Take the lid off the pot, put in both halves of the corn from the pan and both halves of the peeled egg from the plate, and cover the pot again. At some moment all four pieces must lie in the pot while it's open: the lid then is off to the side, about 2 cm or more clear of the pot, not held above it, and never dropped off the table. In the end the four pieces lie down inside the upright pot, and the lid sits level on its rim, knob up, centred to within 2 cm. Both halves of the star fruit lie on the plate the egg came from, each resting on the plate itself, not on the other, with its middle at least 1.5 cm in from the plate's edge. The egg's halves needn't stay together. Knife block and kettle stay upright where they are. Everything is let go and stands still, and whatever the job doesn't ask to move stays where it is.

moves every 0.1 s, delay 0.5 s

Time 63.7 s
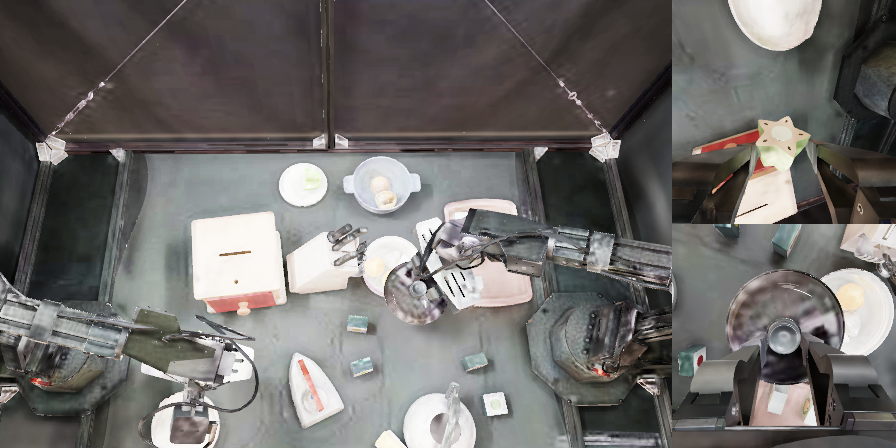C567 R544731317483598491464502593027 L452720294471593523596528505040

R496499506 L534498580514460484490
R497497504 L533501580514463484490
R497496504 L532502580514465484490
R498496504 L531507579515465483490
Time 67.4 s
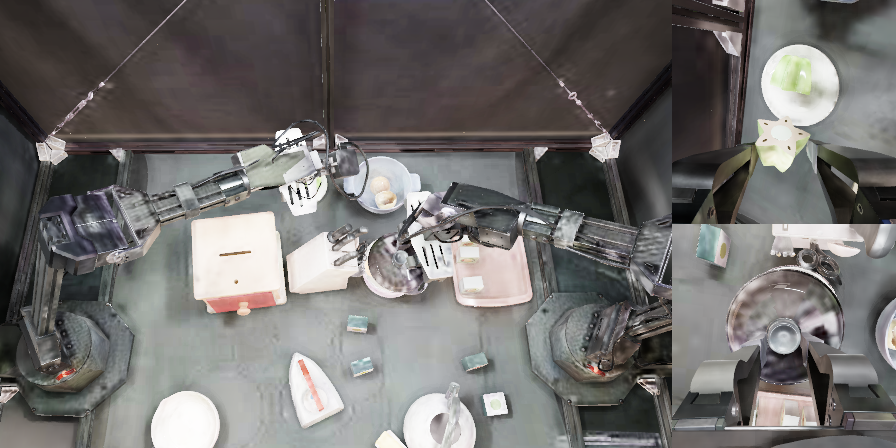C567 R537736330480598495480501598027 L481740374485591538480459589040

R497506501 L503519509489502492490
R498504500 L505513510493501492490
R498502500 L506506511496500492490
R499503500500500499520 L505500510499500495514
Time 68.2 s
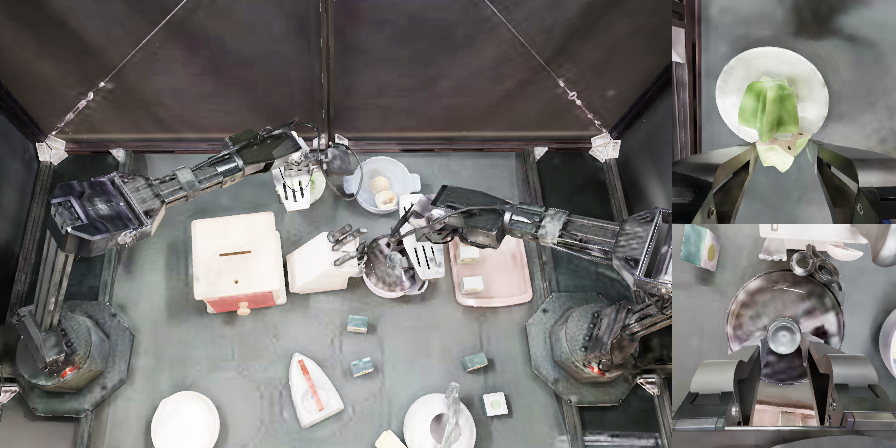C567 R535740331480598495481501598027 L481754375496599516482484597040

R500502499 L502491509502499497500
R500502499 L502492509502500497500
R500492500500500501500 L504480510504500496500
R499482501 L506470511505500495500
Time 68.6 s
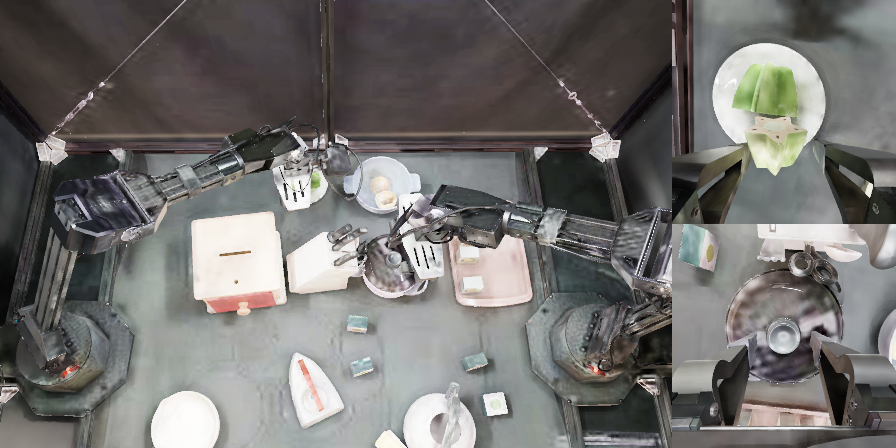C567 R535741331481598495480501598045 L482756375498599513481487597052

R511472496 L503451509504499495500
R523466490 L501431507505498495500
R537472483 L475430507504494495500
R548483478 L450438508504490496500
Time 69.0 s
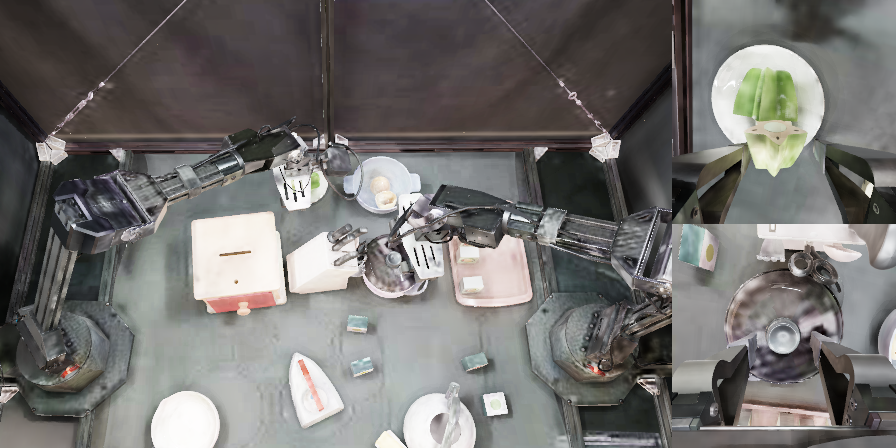C567 R535740331481598495480501598045 L482756375498599513482487597052

R546493478 L436452509503487497500
R541498481 L432464510503486498500
R531502485499501497500 L443474507503489498500
R524503488499500497500 L452478505502492498500
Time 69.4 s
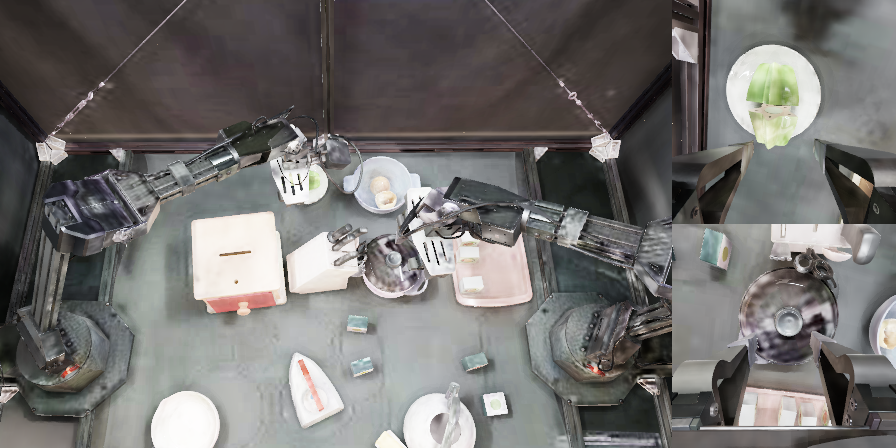C567 R539731330479598495480500598045 L481746375498599513481487597052

R515505493 L466482505503494497500
R508505496 L475484506503496498500
R505505498 L487487506503498498500
R505505498 L494488505503499498500
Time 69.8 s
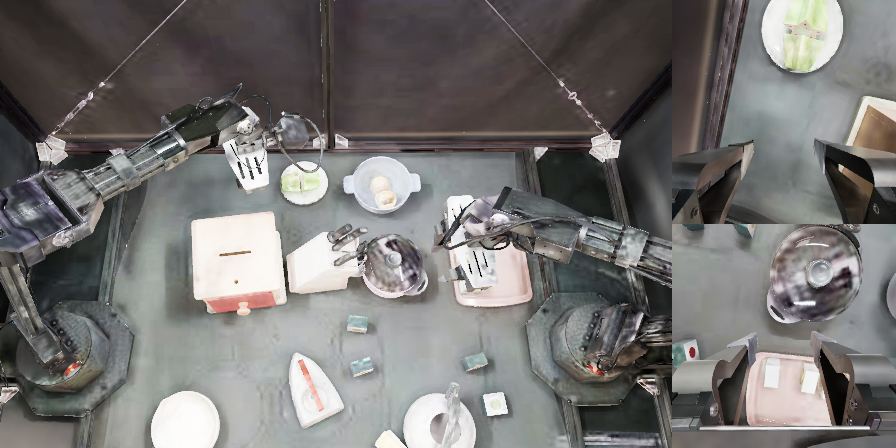C567 R553726323478598496481500598045 L460734375496599512468487594052

R504506498 L497489505503500498500
R504506498 L498489505503500498500
R504506498 L498490505503499498500
R504506498 L499489505503500498500
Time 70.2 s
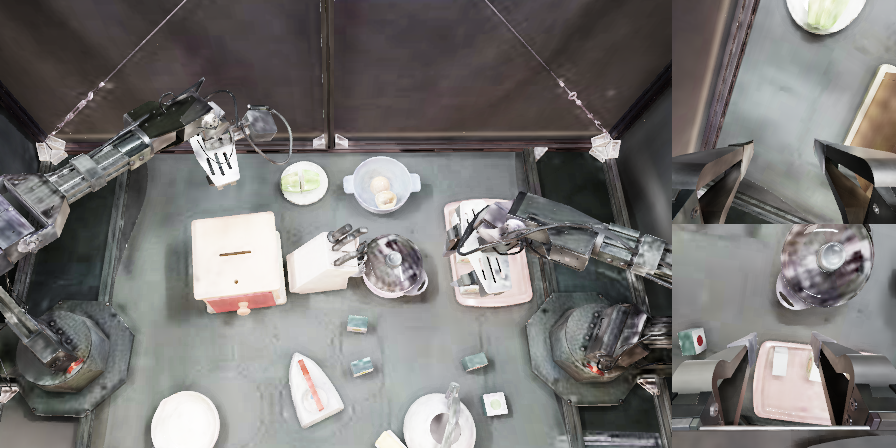C567 R557726322479598496480500598045 L449731374495599512462487592052

R504506498 L498489505503500498500
R504506498 L499489505503499497500
R504506498 L499489505503499497500
R504506498 L498489506503499498500
R504506498 L498489506504500498500
R504506498 L498489506503499498500
R504505498 L499489506503499497500
R504506498 L499490506503499497500
R504506498 L499490507504500498500
R504505499 L498490507504500498500
R504506498 L499490507503499498500
R504506498 L500489506503500497500
R504506498 L499489506503499497500
R504505498 L499488507504500498500
R504505498 L498490506504500498500
R503504499 L499489507504499497500
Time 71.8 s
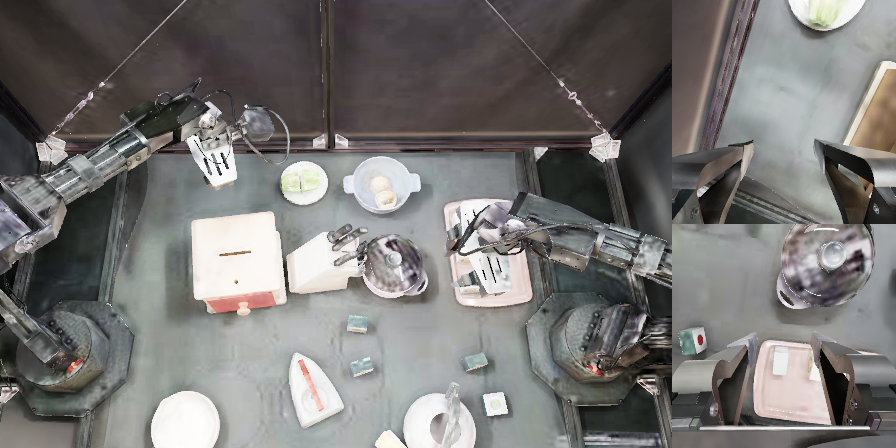C567 R557726321479598496480500598045 L448731374495599512462487592052

R502504499 L499489506503499498500
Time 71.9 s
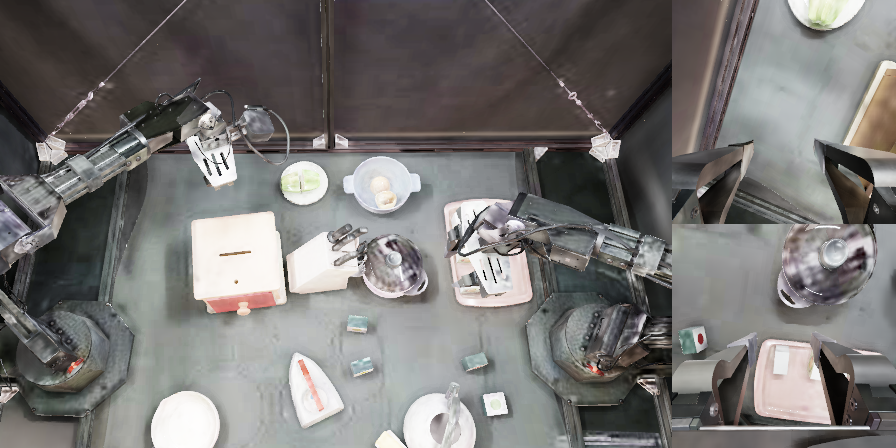C567 R557726321480598495480500598045 L448731374495599512462487592052

done
